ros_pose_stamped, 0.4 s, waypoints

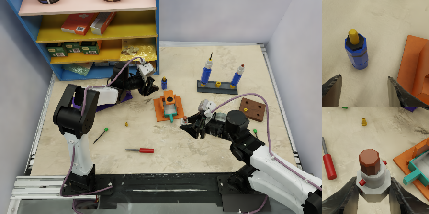R 195 -69 175, 41 90 -15, 91 -42 -3, 28. L 436 45 87, 43 -85 -31, -90 -44 -1, 45. Camera -165 22 949, 49 0 -87, -1 -100 0
right_pose: {position: {x: 0.1947, y: -0.0690, z: 0.1754}, orientation: {x: -0.644, y: -0.401, z: -0.541, w: 0.363}}
right_gripper: {position: 0.0280}
left_pose: {position: {x: 0.4360, y: 0.0453, z: 0.0873}, orientation: {x: 0.685, y: -0.429, z: 0.503, w: 0.306}}
left_gripper: {position: 0.0448}

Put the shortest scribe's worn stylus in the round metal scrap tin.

right_pose: {position: {x: 0.1844, y: -0.0681, z: 0.1629}, orientation: {x: -0.629, y: -0.437, z: -0.526, w: 0.370}}
right_gripper: {position: 0.0002}
left_pose: {position: {x: 0.3949, y: 0.0470, z: 0.1309}, orientation: {x: 0.671, y: -0.483, z: 0.461, w: 0.321}}
left_gripper: {position: 0.0452}
